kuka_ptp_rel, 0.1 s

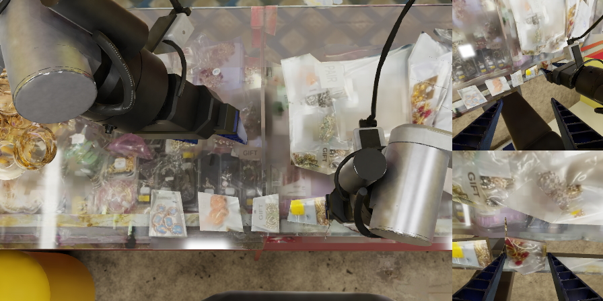R joints -50 -58 54 -128 -62 92 -18, 268 -173 13, 9 1 -100, 5 -100 -1, 64. L joints -80 66 -51 -109 110 75 35, 334 42 219, -2 -50 -87, -14 -86 50, 73. Camera 154 4 893, 24 4 -97, 0 -100 -4

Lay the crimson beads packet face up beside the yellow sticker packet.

R: PTP_REL {A1 -1.31, A2 -0.87, A3 1.27, A4 -0.14, A5 -0.72, A6 -1.20, A7 0.65}
R: GRIP(63.8)
L: GRIP(73.2)
